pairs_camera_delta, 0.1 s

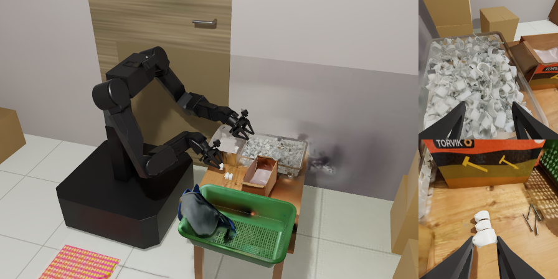R 51 125 1918, 69 73 -1, -52 48 -70, 29. L 205 -21 1993, 75 66 -12, -53 48 -70, 56. Camera 1249, 0 -83 -56

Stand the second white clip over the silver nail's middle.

R: position x=-10 y=+11 z=+9 rotation rx=+0.5 ry=+1.5 rz=+2.4 grip=-6 | L: position x=+0 y=+0 z=+0 rotation rx=-0.1 ry=+0.1 rz=+0.0 grip=+1
